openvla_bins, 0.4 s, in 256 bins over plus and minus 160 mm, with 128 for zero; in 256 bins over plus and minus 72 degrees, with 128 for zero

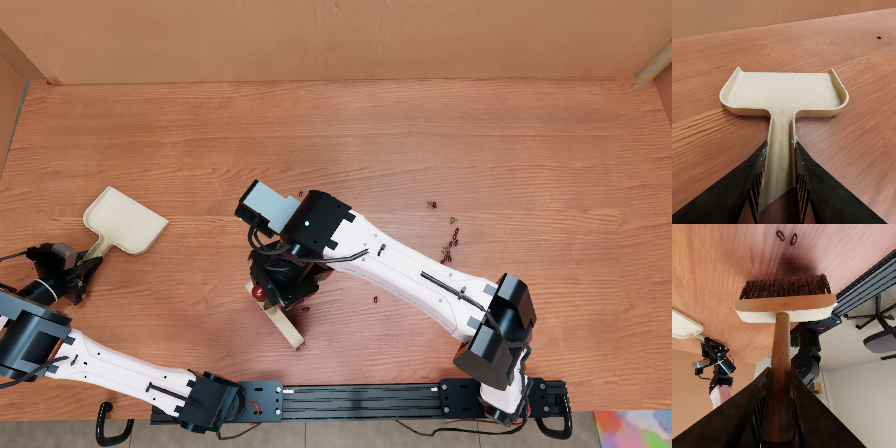R -114 123 695, -44 61 66, 60 74 -29, 20. L -525 74 916, 43 -53 73, 87 46 -18, 26. Camera 897, 0 -36 -93

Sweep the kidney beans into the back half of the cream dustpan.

127 128 128 128 128 128 0 128 128 128 128 128 128 0
